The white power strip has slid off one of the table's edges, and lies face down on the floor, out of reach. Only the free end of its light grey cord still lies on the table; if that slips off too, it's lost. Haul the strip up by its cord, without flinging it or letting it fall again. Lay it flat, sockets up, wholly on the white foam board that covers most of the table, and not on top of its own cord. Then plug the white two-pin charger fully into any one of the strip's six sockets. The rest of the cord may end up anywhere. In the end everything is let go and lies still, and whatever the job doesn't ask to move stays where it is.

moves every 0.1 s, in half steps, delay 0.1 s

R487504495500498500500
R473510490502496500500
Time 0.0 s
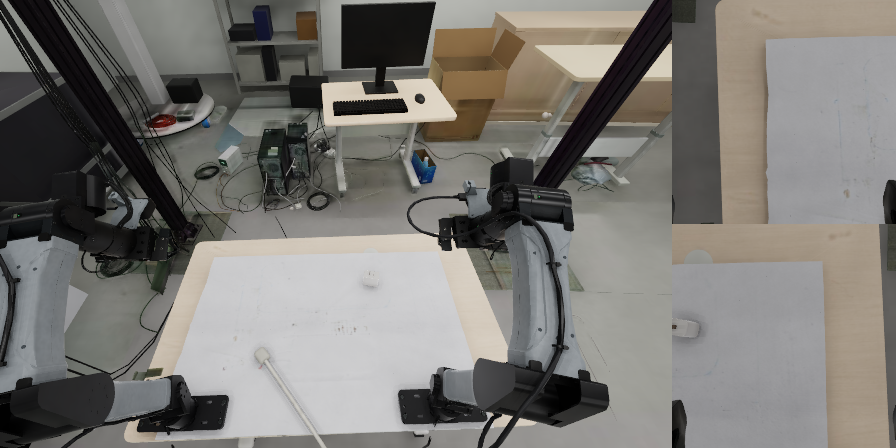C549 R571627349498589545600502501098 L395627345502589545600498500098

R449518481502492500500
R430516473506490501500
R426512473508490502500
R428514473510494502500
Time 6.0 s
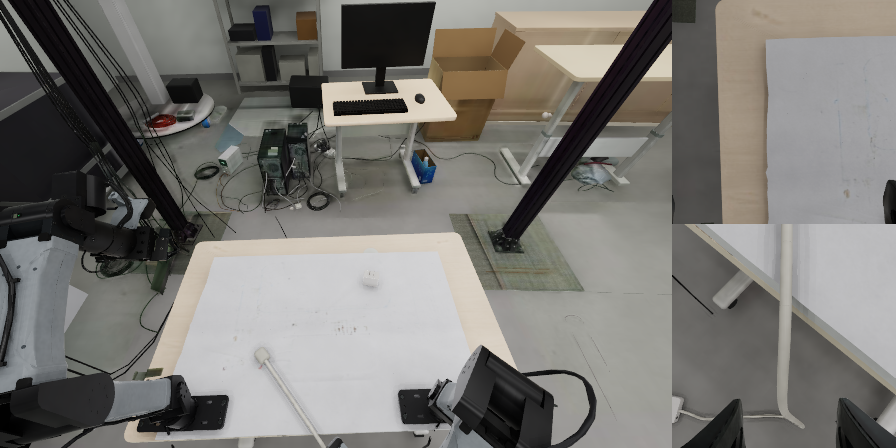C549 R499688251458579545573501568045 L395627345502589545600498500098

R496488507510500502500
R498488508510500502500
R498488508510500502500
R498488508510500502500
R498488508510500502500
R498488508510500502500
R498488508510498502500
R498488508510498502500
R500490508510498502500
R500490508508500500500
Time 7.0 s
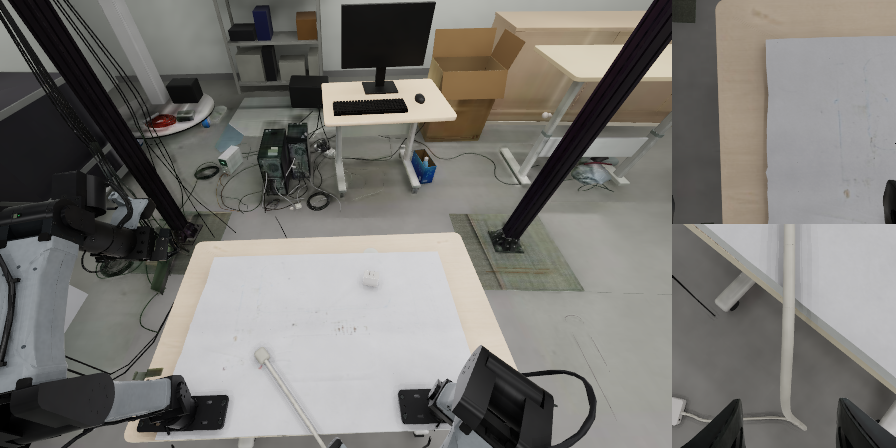C549 R498688251457578545573501568045 L395627345502589545600498500098

R500492508508500500500
R502492509508500500500
R502494511508500500500
R502494511508500500500
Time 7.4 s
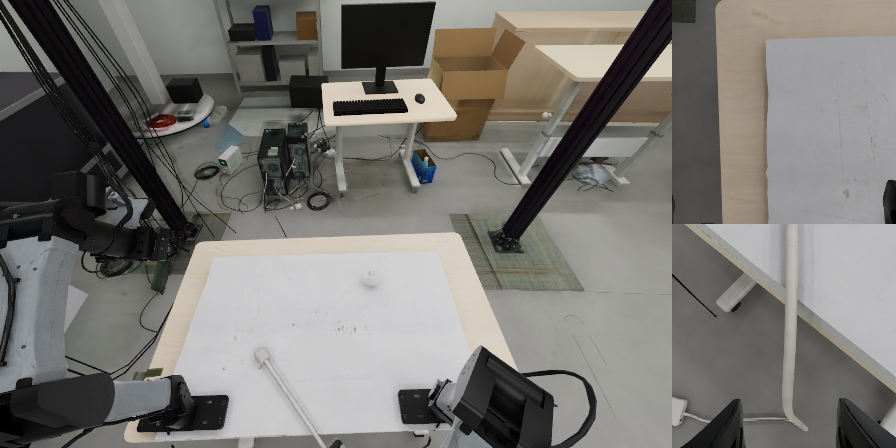C549 R498687250456578545573502568045 L395627345502589545600498500098

R502492511508500500500
R504494511508500500500
R504494511508500500500
R502494511508500500500
R502494511508500500500
R502492511508500500500
R502502513510500500500
R499512514512500502500
R494536519515502505492
R489556522517504508492
R494548521515504507500
R488542520512504511500
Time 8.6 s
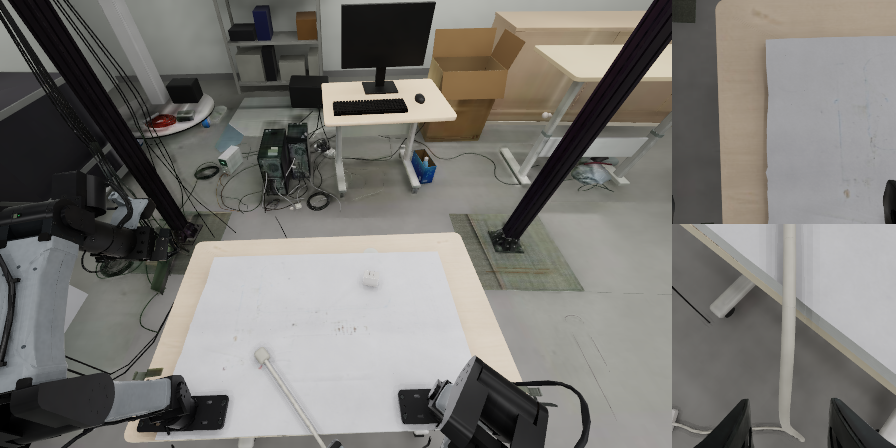C549 R497694252456575549574498568037 L395627345502589545600498500098

R484534517510504512500
R483536521512504511500
R490528520511504508500
R489520522509504508500
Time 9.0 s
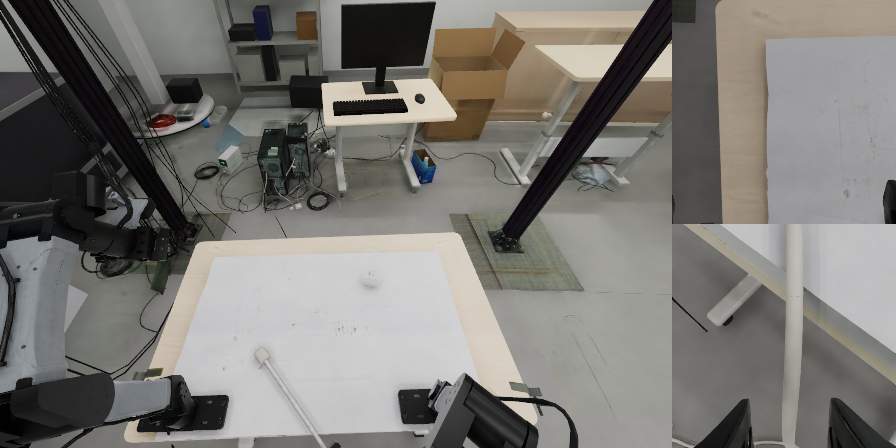C549 R496700252454572552574499567037 L395627345502589545600498500098

R489514524507502506500
R490514527507502504500
R492514527510500502500
R495514525510498500500
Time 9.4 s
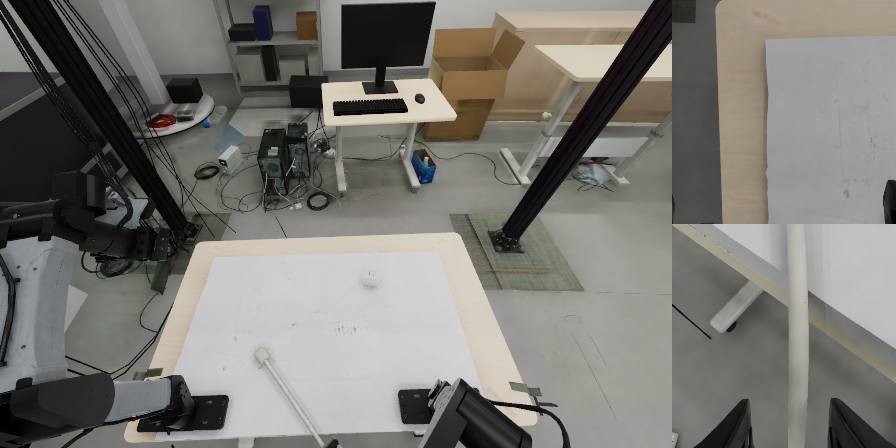C549 R494703254453571552576502565037 L395627345502589545600498500098

R495512524511498498500
R495512525511498498500
R498508522511498498500
R502506521511498498500
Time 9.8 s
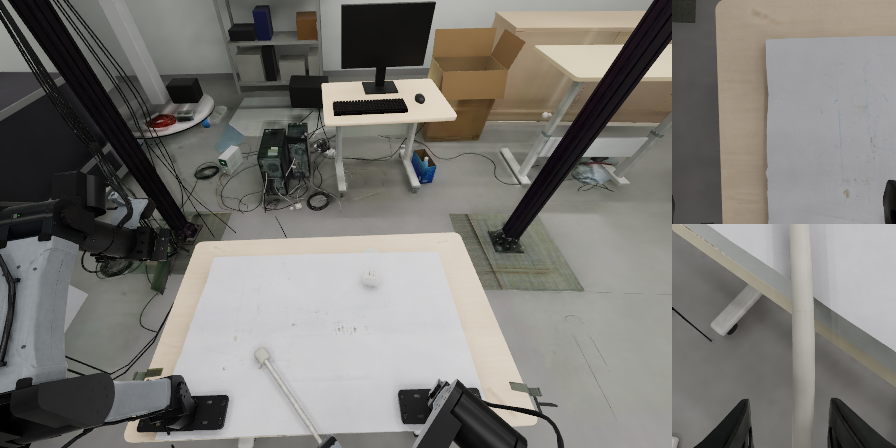C549 R492705255452571552576503565037 L395627345502589545600498500098

R505502517511498498463
R505500517511498498463
R506500520511498496485
R506500520511498496492
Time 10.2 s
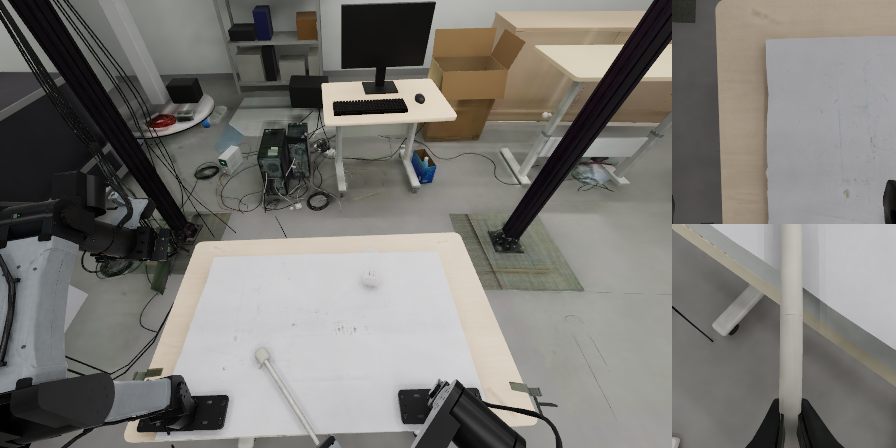C549 R492705255452571551575503566008 L395627345502589545600498500098

R506500520511500496492
R506500520511500496492
R508500520511500496492
R506500520511500496492
R506500520511500496492
R506500520511500496492
R506500520511500496492
R506500520511500496492
R507500518509500496492
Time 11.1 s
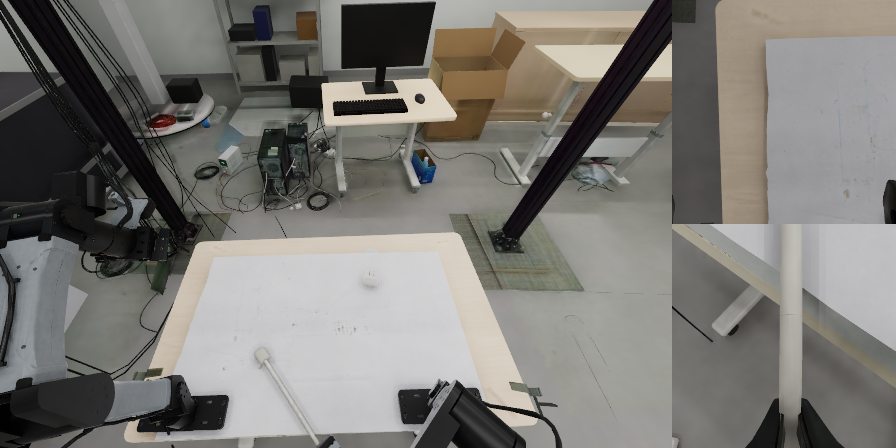C549 R492705255452571552575503566008 L395627345502589545600498500098

R507500516509500498492
R508500512507500497493
R508500510505500497492
R508500510
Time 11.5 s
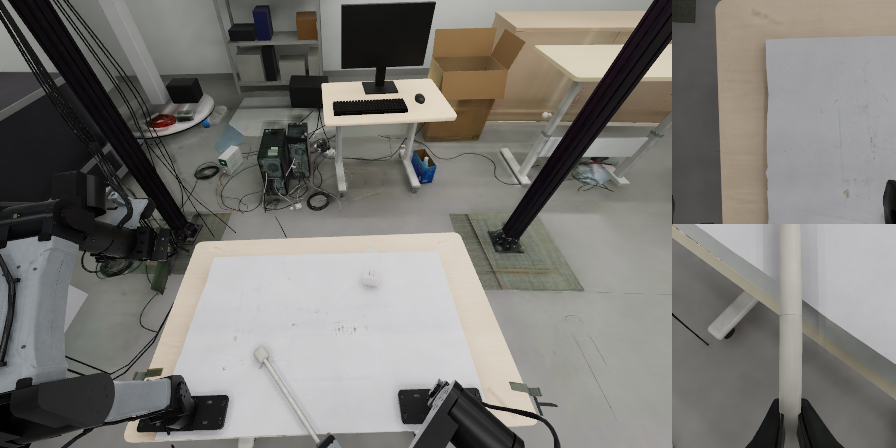C549 R492705256452570553575501566008 L395627345502589545600498500098

R507500507
R507500507
R507500507
R507500507
R507500507
R507500507
R505500507
R505500505
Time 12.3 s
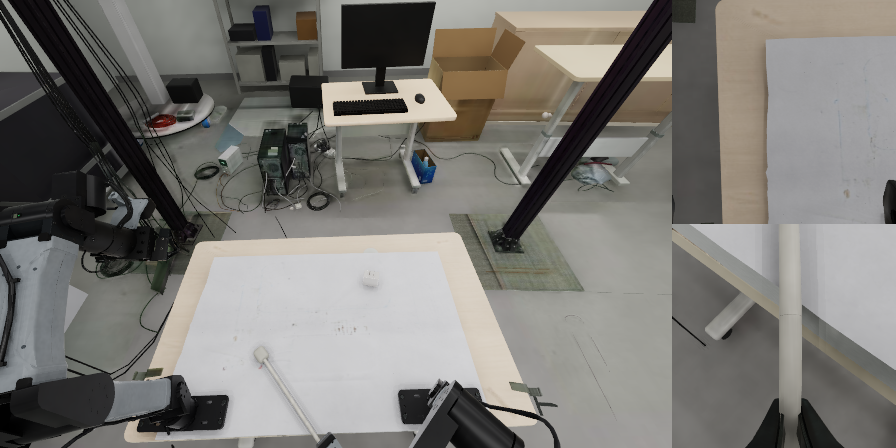C549 R492705257453570554575500566008 L395627345502589545600498500098

R504500503
R504500503
R504500503
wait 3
R504488503502500502492
R502474502501498506493
R501446504502498513493
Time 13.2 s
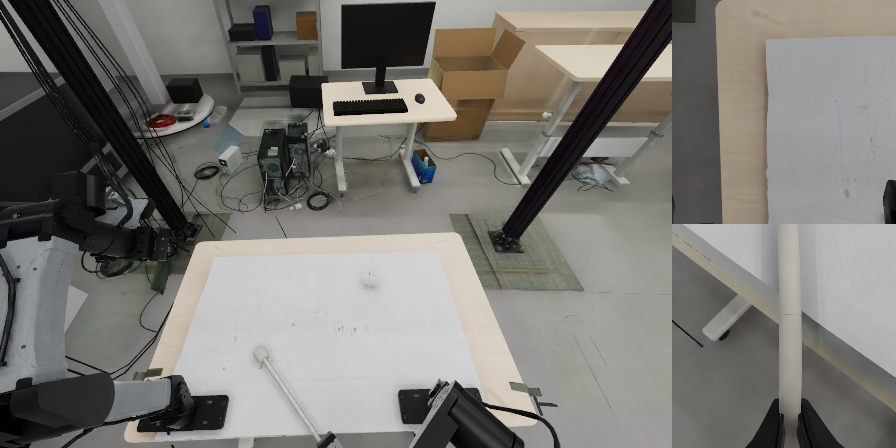C549 R493705258453569555575499566008 L395627345502589545600498500098

R498416502500496520493
R490412498497496524493
R490406498501496527493
R494406501503494527493
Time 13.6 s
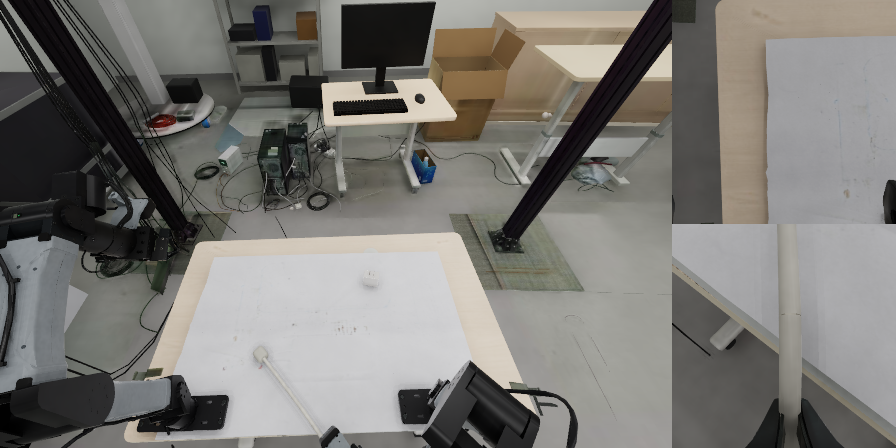C549 R493696259449567554575503567008 L395627345502589545600498500098

R494408501503494527493
R493400505502496531493
R492396509502496531493
R492404509502496529493
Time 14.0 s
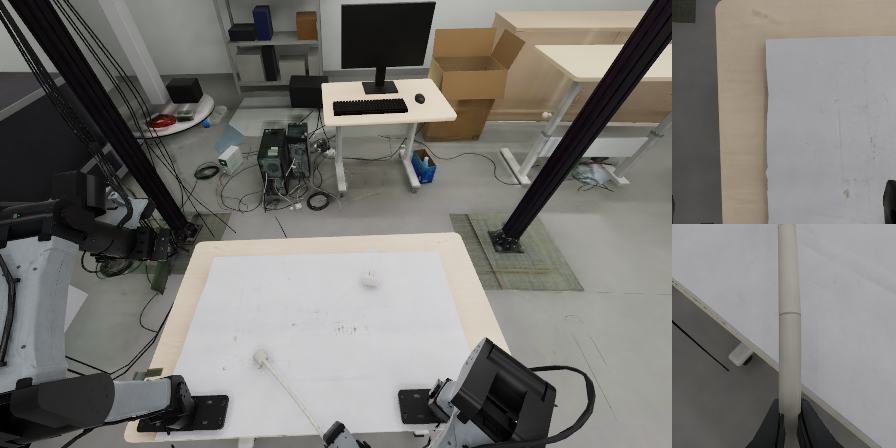C549 R493684260442561553572510568008 L395627345502589545600498500098

R491398513502496531492
R490394516504494531493
R490400516504494531493
R489398522504494531493
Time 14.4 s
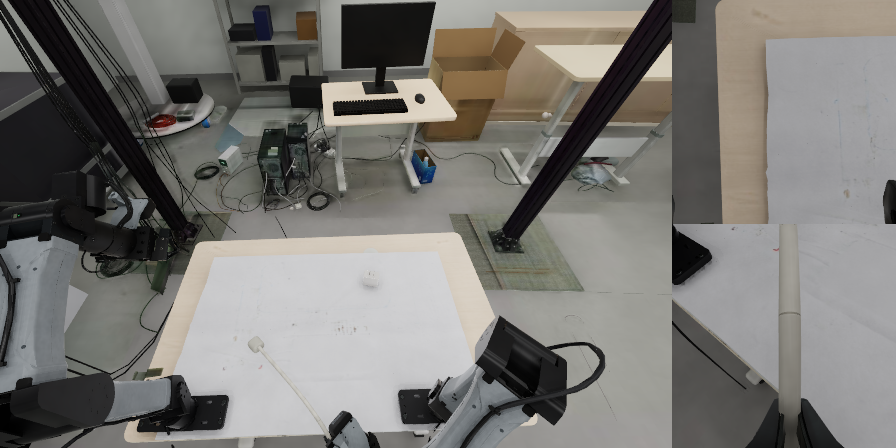C549 R493672263435555552570518569008 L395627345502589545600498500098

R490398529506496532493
R490404529506496530493
R491400535505496534493
R490398537505496534493
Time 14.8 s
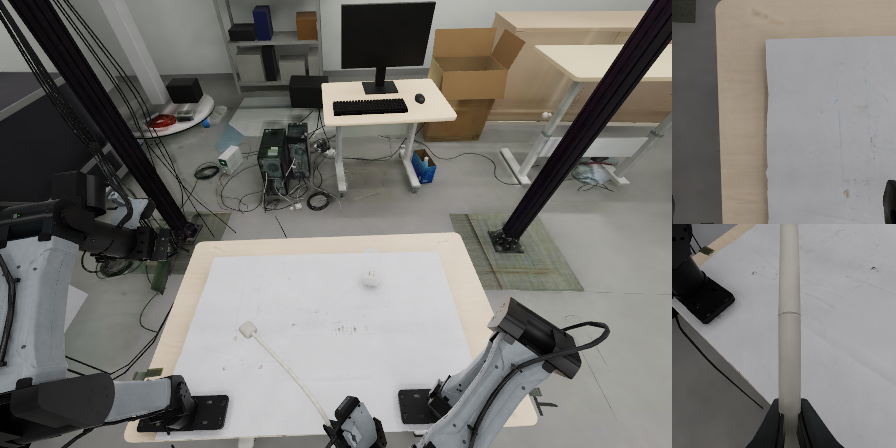C549 R494660267428547550565523572008 L395627345502589545600498500098

R489404532501496533493
R485398532501496537493
R486396536500496539492
R486406528499498535493
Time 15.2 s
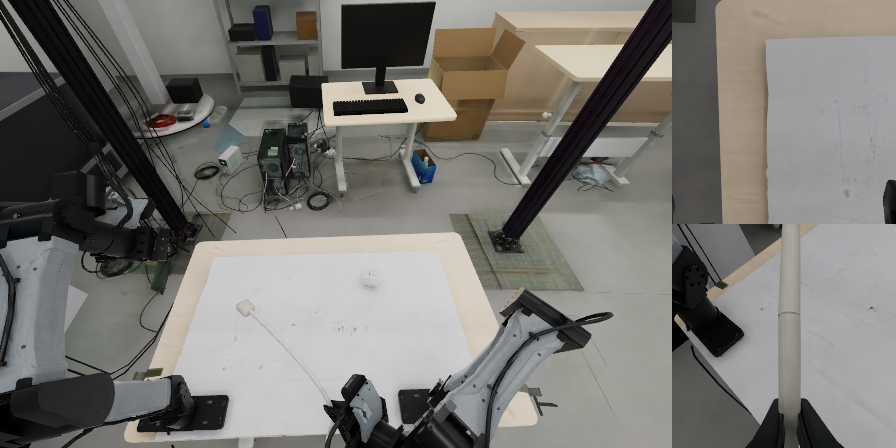C549 R494651274422539549561528574008 L395627345502589545600498500098

R486398530497498534493
R483396531497496532492
R485410523494496529493
R487406524492492531493
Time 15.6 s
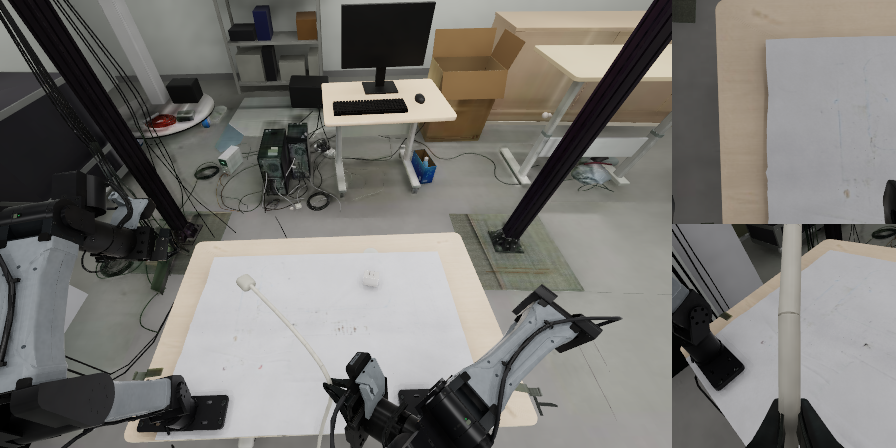C549 R494642281420532551560530575008 L395627345502589545600498500098

R485404523492490531492
R486394536491490535492
R488382538492490541492
R486374536491488543492
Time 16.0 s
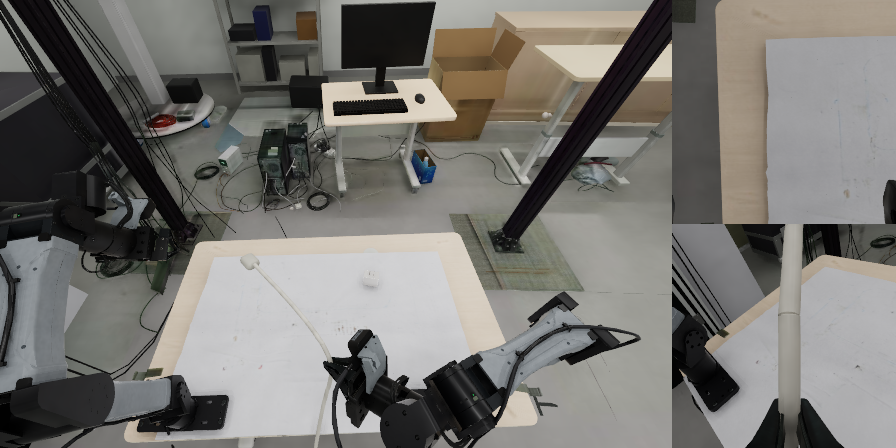C549 R494637289420530552559531574008 L395627345502589545600498500098

R483366533493486545492
R483356533494484548492
R485342534495482554492
R485352513497482553492
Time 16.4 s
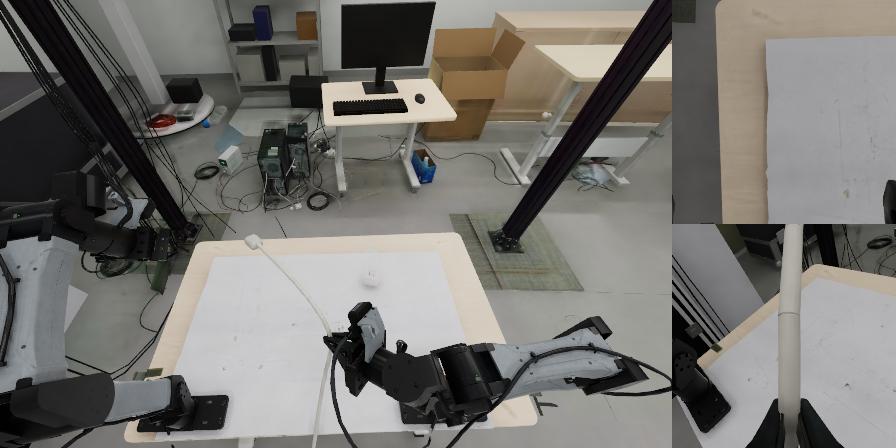C549 R494632299420530552560534573008 L395627345502589545600498500098

R485344511501480555493
R487356495503482554492
R491344514505486556492
R491350504507486555492
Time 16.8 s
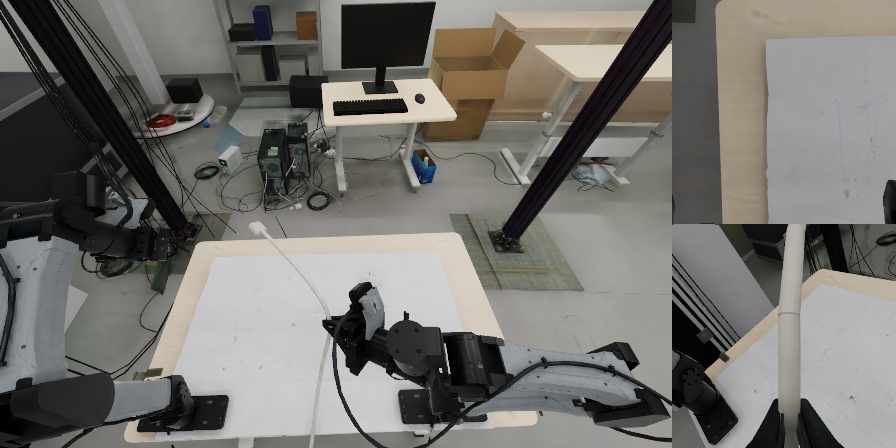C549 R494628304417529548556539573008 L395627345502589545600498500098

R492354500508488553492
R493338507511488557492
R493344505511488555492
R495348503513492554492
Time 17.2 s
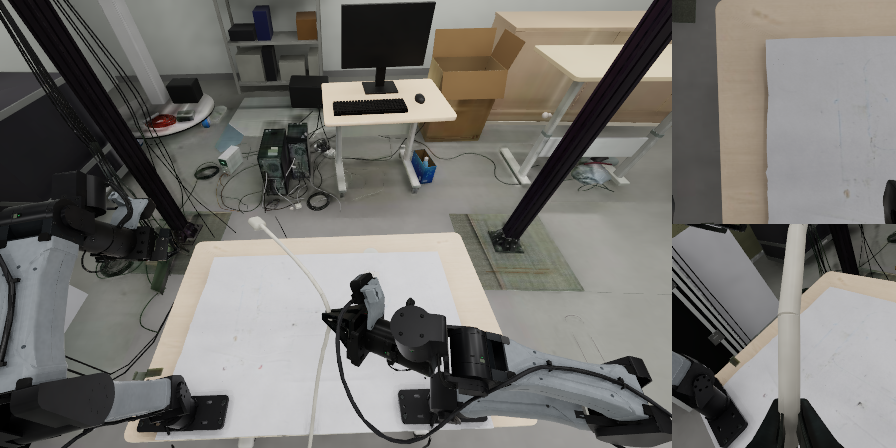C549 R494625307416528546554543572008 L395627345502589545600498500098

R492356488516490552492
R495342505517490555492
R496344507517492555492
R497344504517492555492
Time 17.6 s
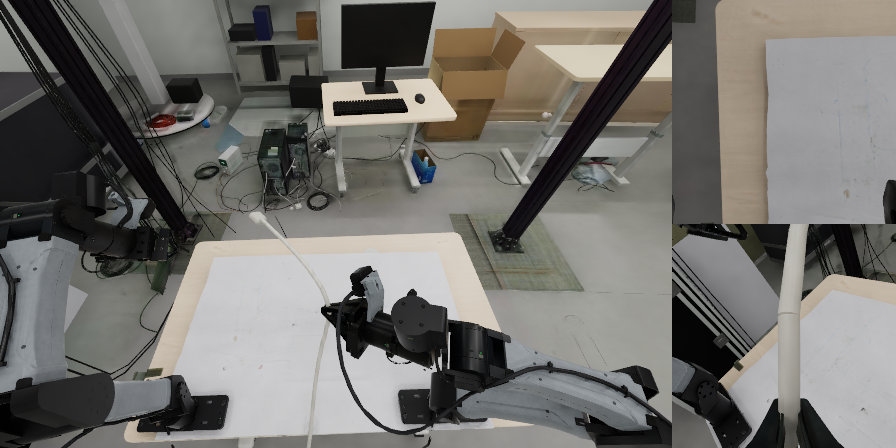C549 R493624309415527546553545572008 L395627345502589545600498500098

R494350489520490553493
R495336503519490555492
R499340506520492553492
R501340504522492553492
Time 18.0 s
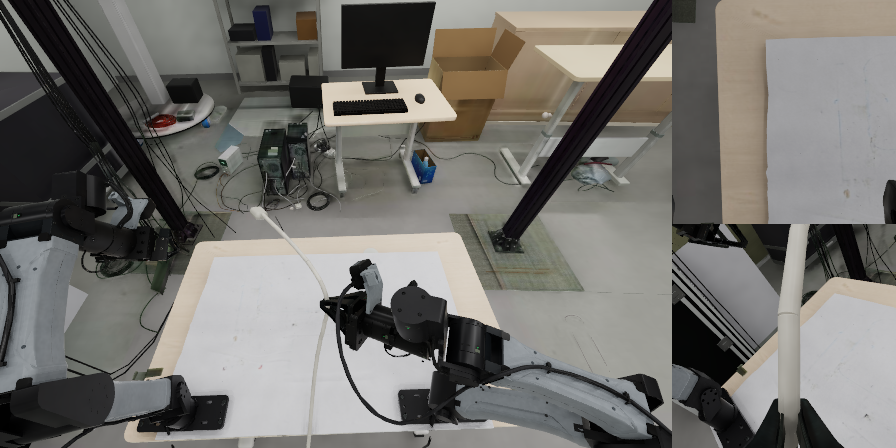C549 R493622311415526545552548571008 L395627345502589545600498500098

R498348489522490552492
R499338504524490554492
R501338506524492554492
R502340502524494554492
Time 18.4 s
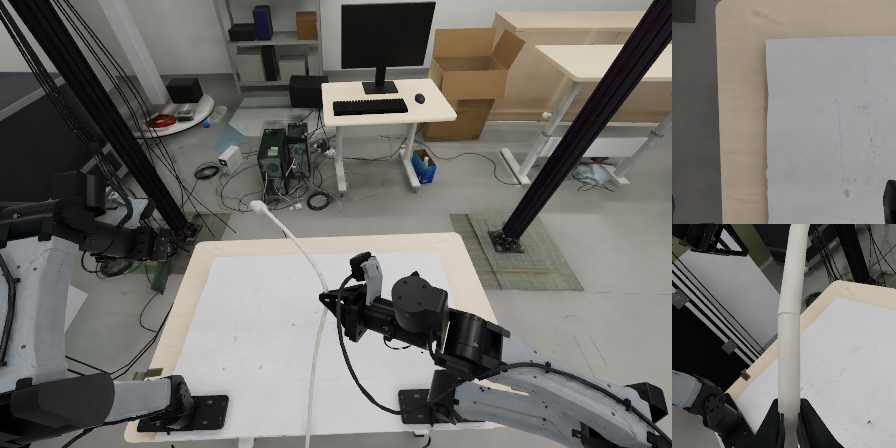C549 R492620314414525544551550570008 L395627345502589545600498500098

R498344487526492552492
R501346484526492550492
R503348484526492550492
R503348486526494550492
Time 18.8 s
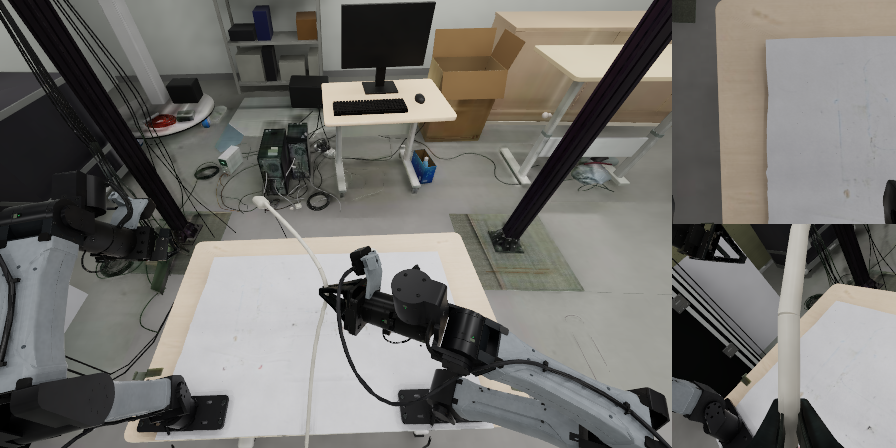C549 R492619315414525544550551570008 L395627345502589545600498500098

R503350486526494550492
R504350489526494550492
R504350489526494550493
R504352489527496548492
R504352489527496548492
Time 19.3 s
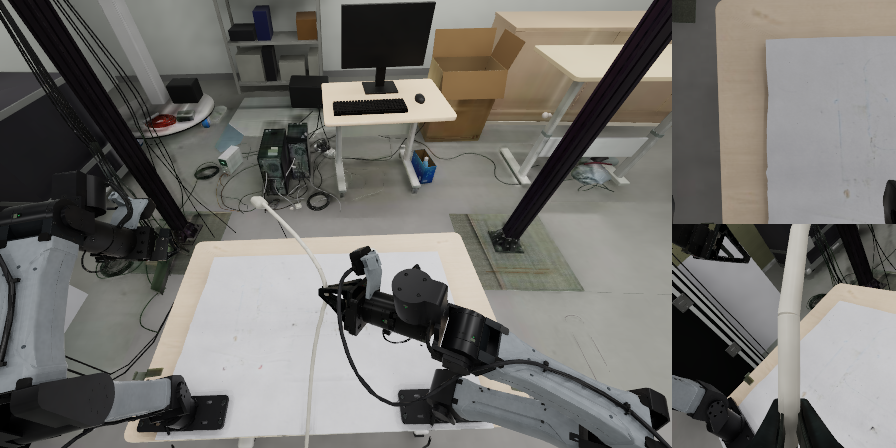C549 R492619315413524543549551571008 L395627345502589545600498500098

R504352489527496548492
R504352489527496548492
R500500500500500500492
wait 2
R496474501506500509492
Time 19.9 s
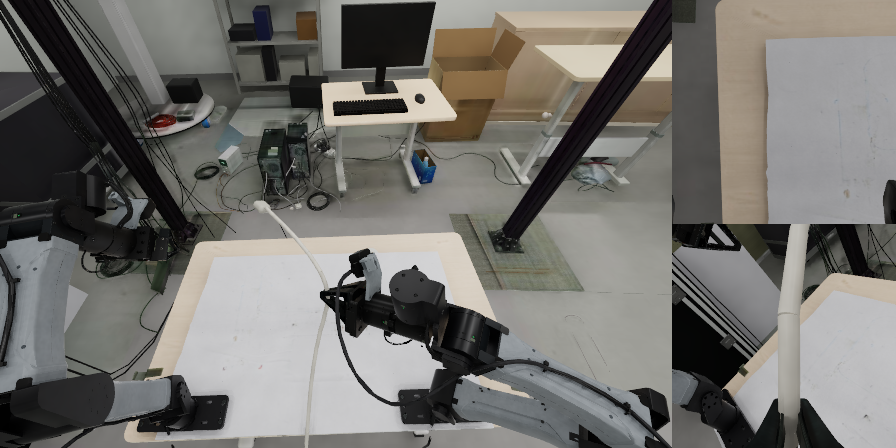C549 R493623315415530542552550569008 L395627345502589545600498500098

R493462503509500516492
R493456503509500518492
R493456503509500518492
R493450505510494520492 L500500500500500500460
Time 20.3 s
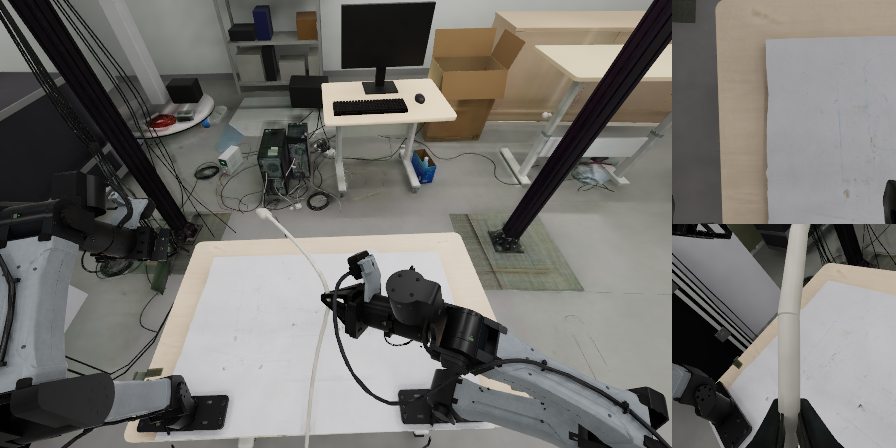C549 R493624314415532542553550568008 L395627345502589545600498500098

R493444505512490523492 L500500500500500500460
R494428509514478529492 L500500500500500500472
R491412506519466539492 L500500500500500500491
R489396506523456546492
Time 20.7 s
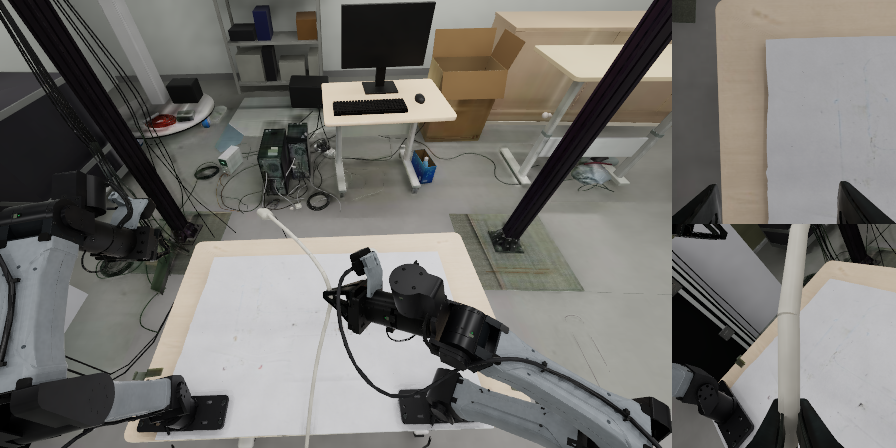C549 R494624317414532540551553568008 L395627345502589545600498500053

R482380496528446551492
R481370492534440554492
R482364488538436555492
R487360491539446551492
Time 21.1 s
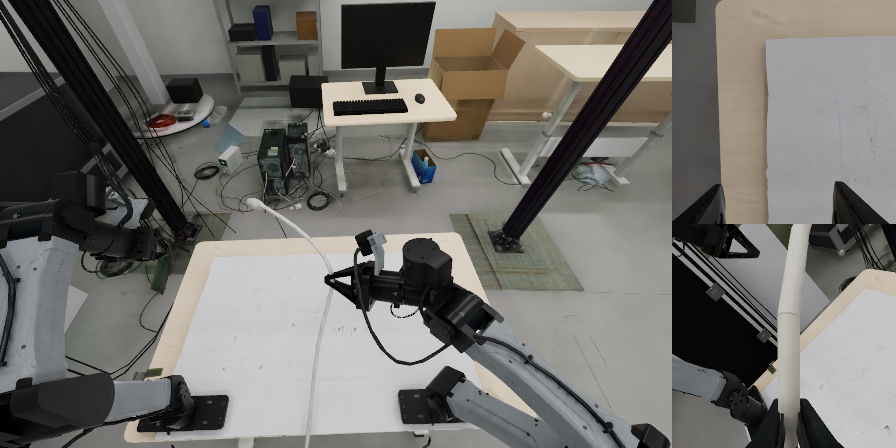C549 R494619323405520525532561572008 L395627345502589545600498500051

R493356493539456549492
R498352500538470545492 L513506495500504498500
R503348507536482542492 L526512491501508494500
R505356513535490538492 L551522480500516490500
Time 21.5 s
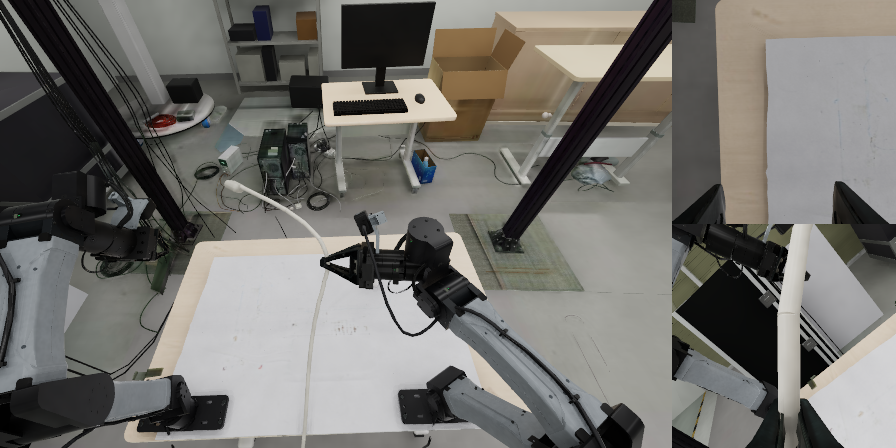C549 R492609327401504511511564576008 L396627345502589545600498500051

R509368516532494533492 L573524474503522484500
R509382516528496530492 L581524474504524482500
R511390517525498528492 L583524474506524481500
R511396515525500526492 L582526476506524479500
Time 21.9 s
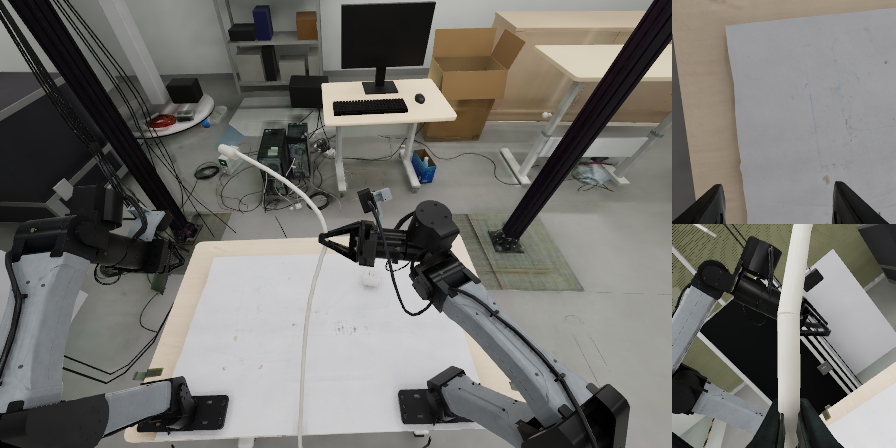C549 R492599333401494509503563578008 L406632341512589543599492489051

R513396517525500526492 L586528477505526476500
R511408508526500522492 L564518487504518482500
R513408509524502521492 L564516487504518480500
R512408511524502521492 L571520484506520481500
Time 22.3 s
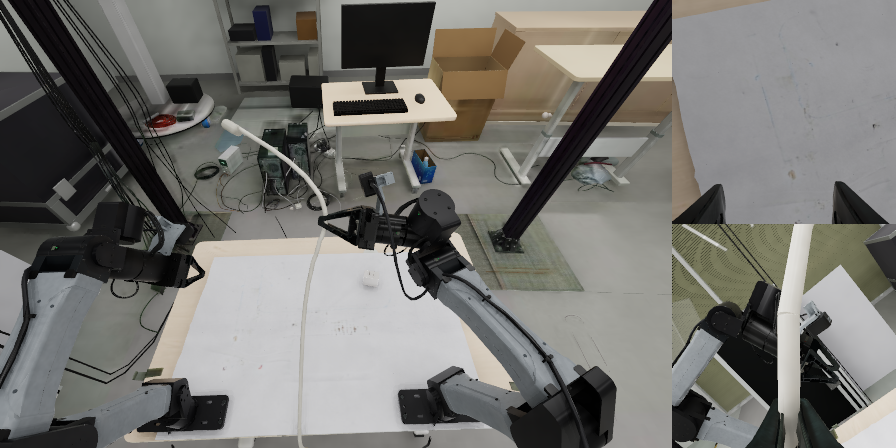C549 R492593337401488510500563578008 L417637336524588542596485476051

R512404519524504523492 L583528474504524478500
R512414513524504521492 L563516480504518482500
R514412513522506521492 L561514482504516480500
R515408517522506523492 L566518477504518478500
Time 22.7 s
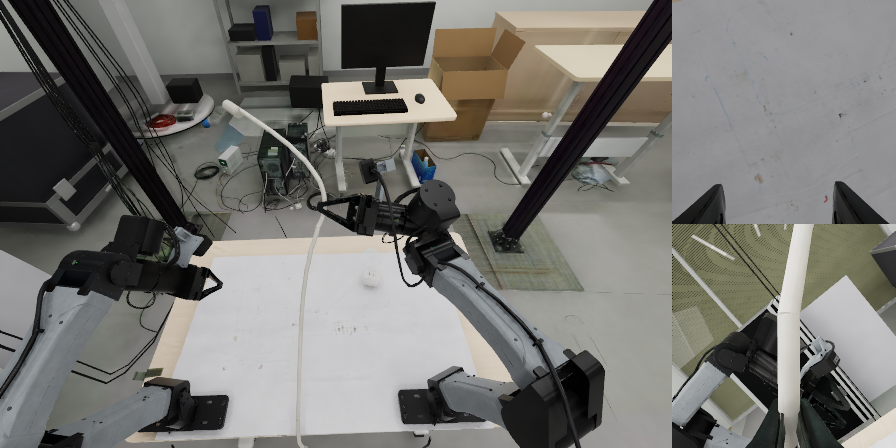C549 R491588342402484510497563577008 L427641332535585539591478465051

R516400524522508523492 L577526465502524478500
R518398532521508525492 L580526459503526476500
R517396534521510525492 L578524459505524476500
R519396535521512527492 L572524460505522476500
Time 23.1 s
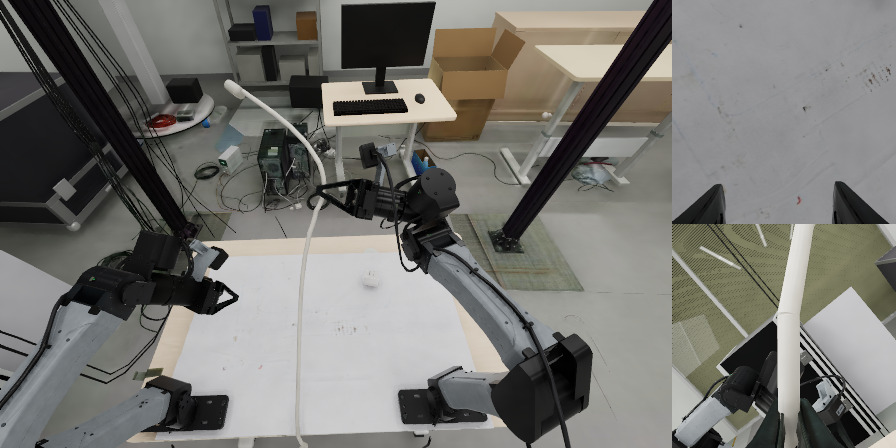C549 R491581347403479510494564577008 L438647326547582533584471453051

R521390537521514529492 L567522454505520476500
R522384541520518531492 L565520452503518476500
R524382544518522530492 L561520451502518478500
R529378549518526532493 L558520447502518480500
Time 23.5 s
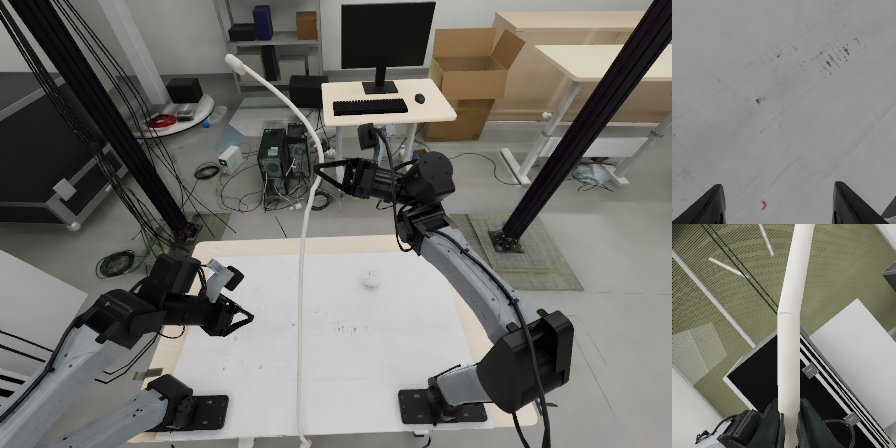C549 R490574354404475510491564577008 L447653317558577527574465442051

R533374556517530534492 L554522444502516480500
R534376564515532536492 L550522445502514480500
R533378568511532537492 L544522446502512482500
R531384568509530537492 L543522448504510482500
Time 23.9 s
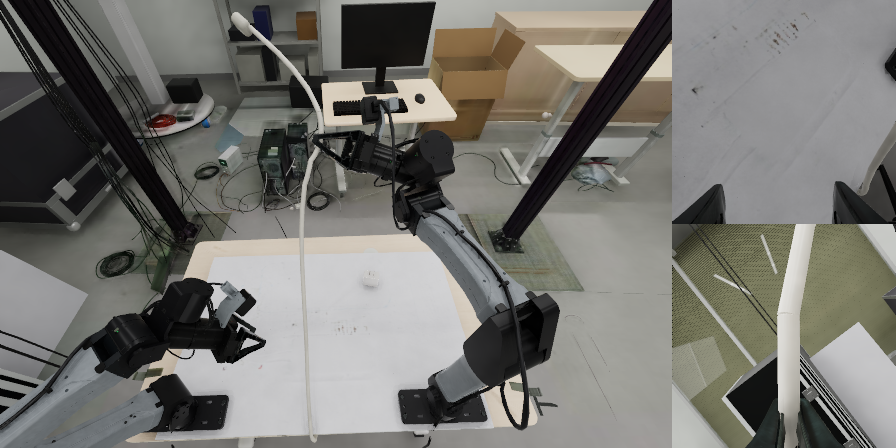C549 R490564361406469513491561579008 L455657305567572519562459433051

R537378569508532538492 L543520448504510482500
R543370570510536541493 L543522448504508482500
R547368571508538542492 L543520452504506482500
R549372571508538542492 L544518454504506480500
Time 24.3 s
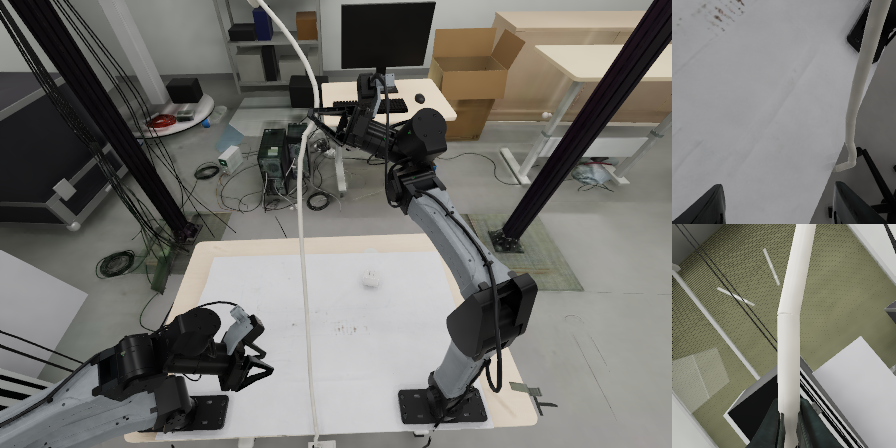C549 R488556369407465515489561578008 L461663292574567509550455426051

R551382570506540542493 L541514461502504480500
R551398559505536538492 L538508473502500480500
R547418550503532533492 L535500481504498482500
R540432543502526529492 L532496484503498484500
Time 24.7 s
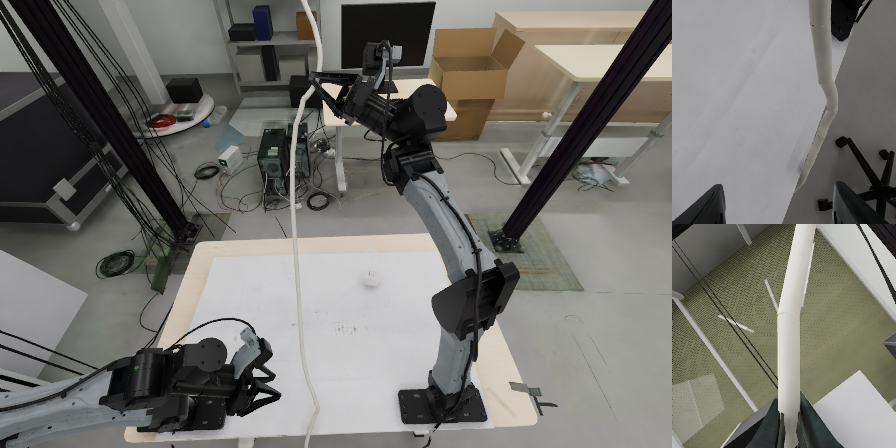C549 R490545377413456522490559580008 L466668283577563502541452422051

R535444538501524525492 L527496489503498486500
R534450534501522523492 L522500492502496488500
R535452530501520523492 L517502495502496490500
R536452526503520523493 L518502493502498492500
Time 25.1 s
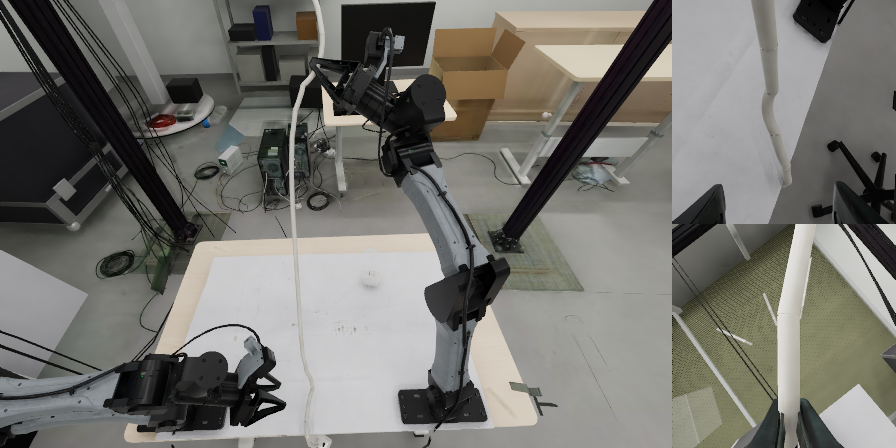C549 R490541381415454525491560579008 L469669279580560501537451421051

R536450524505522524492 L517500495502498492500
R538448522507522524492 L516502493502498492500
R541444519507522524492 L513502495502498492500
R541444517509522524492 L510500500501496494500
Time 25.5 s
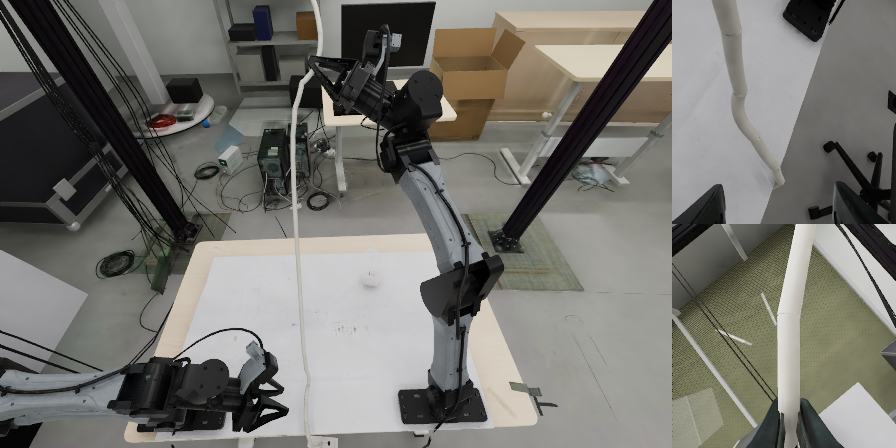C549 R489541383415455526491562578008 L471669277582558499535450421051

R542448515507522524492 L509498506503496495500
R542454515507522524492 L507498506503496496500
R540458516507522524493 L505500505
R538460514508520522492 L505500505
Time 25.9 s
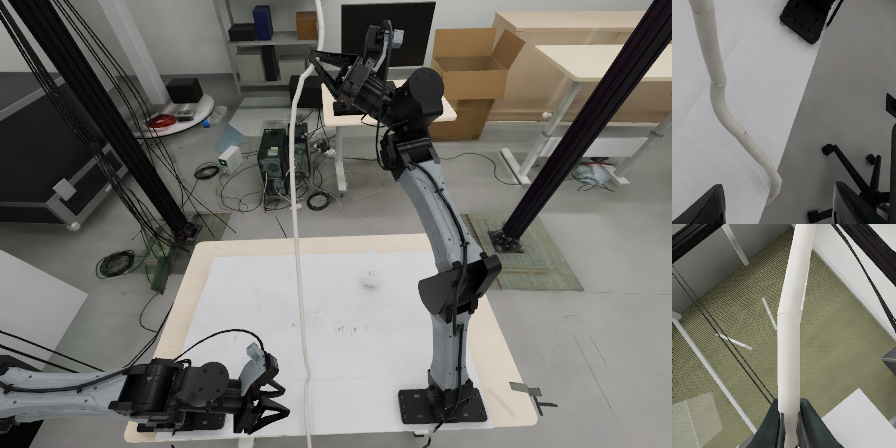C549 R490539383416453527491561579008 L471669277582557500535450421051

R536460514508520520492 L505500505
R536462512508518520493 L505500505
R536460512508518520492 L505500505
R536460512508518520493 L505498505
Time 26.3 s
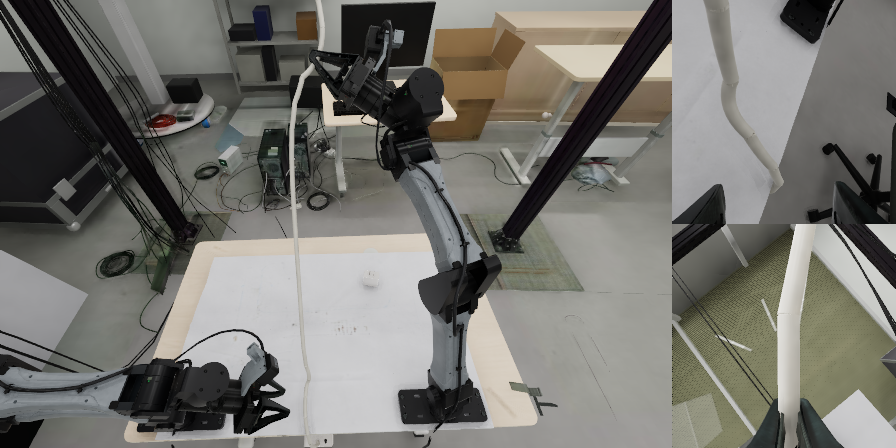C549 R490539384416453527491561578008 L471669277582557500535450421051

R536460512508518520492 L505500505
R536460512508518520492 L505500505
R536460512508518520492 L505500505
R536460512508518520492 L503500505
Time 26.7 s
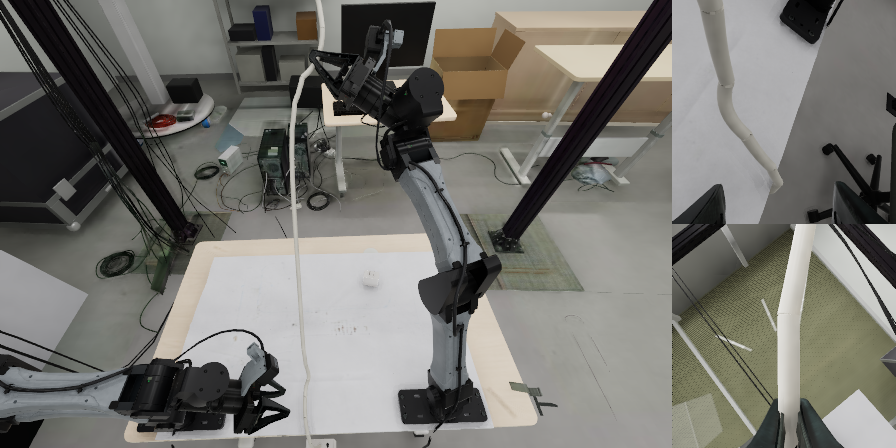C549 R490539384416453528491562578008 L471669277582557500535450421051

R534462511508518520492 L503500505
R531466508507516518492 L503500505
R522474504505512513493 L504500503
R514480501504508511492
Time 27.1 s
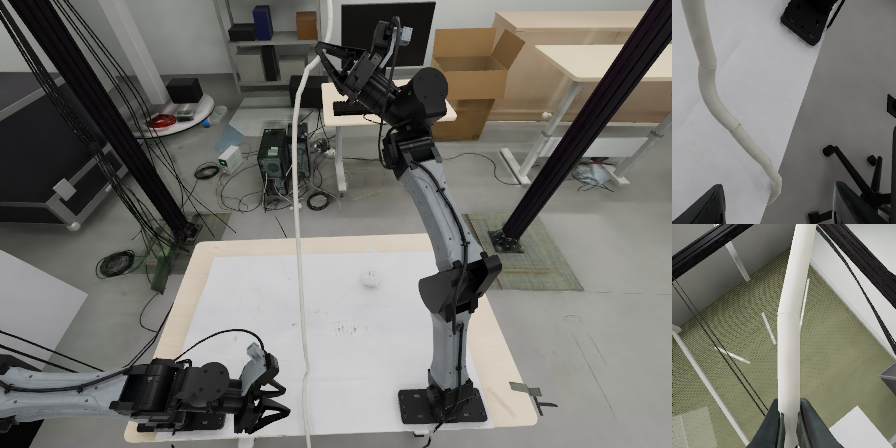C549 R493537385420448531492559580008 L472669277582557500535450421051

R510484500502506509492
R510486500502506509492
R510486502503506507492
R510486502503508507492
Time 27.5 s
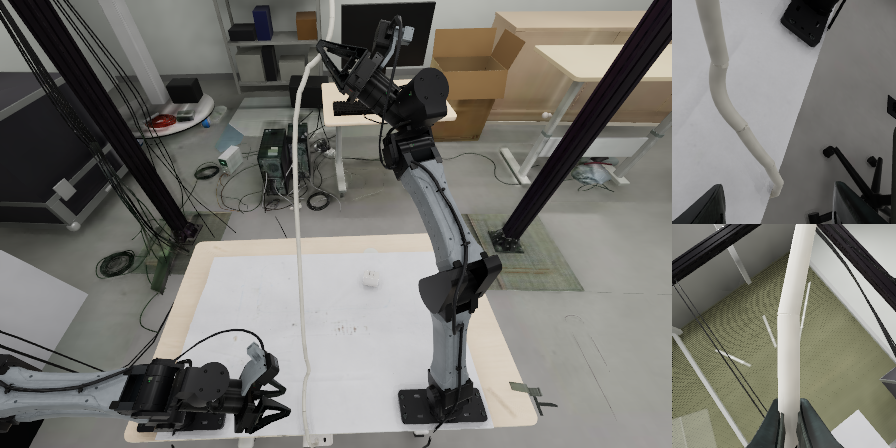C549 R493536385420448530492559580008 L472669277583556501535450421051

R510488502501508506492
R507490504501508506493
R507490504501506506492
R507490504501506506492
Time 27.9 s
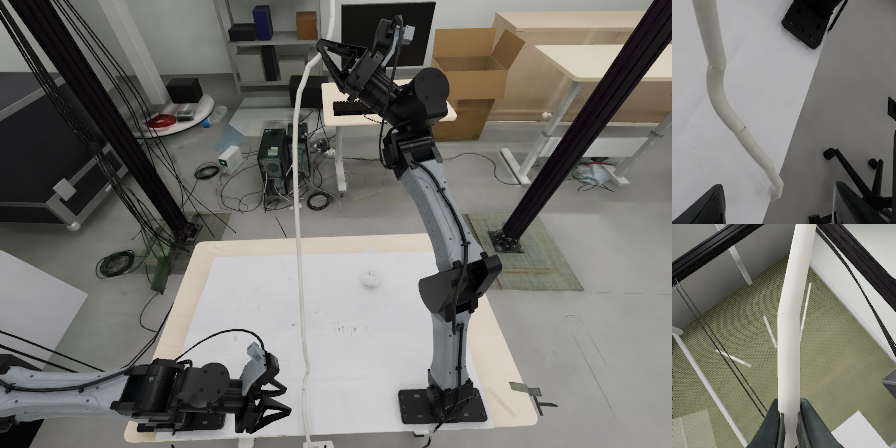C549 R494536385421447530492559581008 L472669277583556502535450421051

R507490504501506506492
R507490504501506506492
R507490504501506506492
R508492502501506506492
